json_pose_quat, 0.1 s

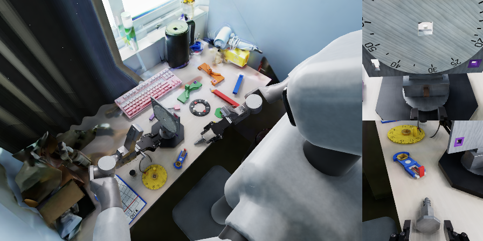R 281 -95 23, 25 85 -46, 96 -28 0, 43. L 429 73 41, 2 -92 -39, -100 -2 0, 26. Camera 91 256 798, 37 -36 -85, -69 -72 0
{"right": {"position": [0.281, -0.095, 0.023], "rotation": [0.311, -0.683, -0.513, -0.417], "gripper": 0.043}, "left": {"position": [0.429, 0.073, 0.041], "rotation": [0.387, 0.596, -0.582, 0.394], "gripper": 0.026}}

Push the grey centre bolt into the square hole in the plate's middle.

{"right": {"position": [0.282, -0.093, 0.020], "rotation": [0.310, -0.685, -0.513, -0.416], "gripper": 0.044}, "left": {"position": [0.429, 0.072, 0.042]}}
